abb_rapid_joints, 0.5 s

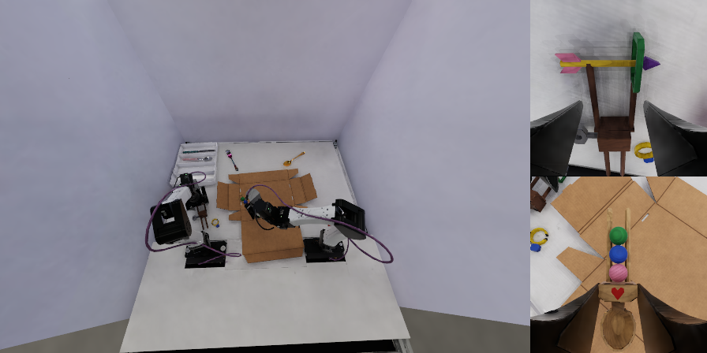R joints 72 88 46 10 25 14, 183 70 129, 63 61 -47, 70 -71 1, 40. L joints 15 85 42 -32 -1 -5, 239 372 27, 26 9 -96, 35 -94 0, 70. Camera -167 16 957, 54 -3 -84, -3 -100 1
T_ROB_R: MoveAbsJ [72.4,87.6,46.3,9.5,24.5,13.8], vmax, fine, tool0;
T_ROB_R: g_MoveTo 40.1;
T_ROB_L: MoveAbsJ [14.9,84.9,42.2,-31.8,-1.1,-4.6], vmax, fine, tool0;
T_ROB_L: g_MoveTo 70.1;

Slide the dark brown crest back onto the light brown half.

T_ROB_R: g_MoveTo 0.0;
T_ROB_L: MoveAbsJ [14.9,84.9,42.2,-31.6,-1.0,-4.6], vmax, fine, tool0;
T_ROB_L: g_MoveTo 29.7;
